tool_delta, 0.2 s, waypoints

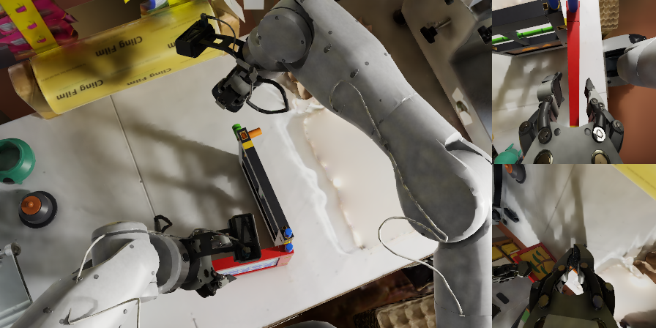R -44 877 392, -48 87 -12, 48 37 80, 0. L -35 912 114, 51 85 12, 21 1 -98, 39. Camera 1063, 0 95 30, 100 0 0

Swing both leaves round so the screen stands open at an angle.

R490488498498498494500 L500500500500500500501
